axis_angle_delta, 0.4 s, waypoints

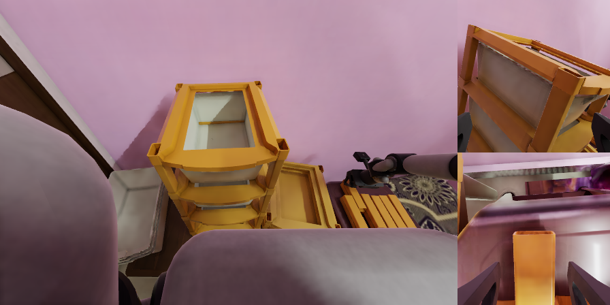R 452 -473 113, 34 -3 -94, -7 -100 0, 51. L 239 333 475, 73 -67 14, -67 -68 29, 89. Base. Camera 64 59 721, 69 1 -72, 0 -100 -1

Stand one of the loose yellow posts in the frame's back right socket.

right position: 0.1 -0.1 -1.4; rotation: -0.34 -0.77 -0.53 0.1; gripper: 5.2
left position: 0.0 0.0 0.0; gripper: 9.0
base: 0.0 0.0 0.0
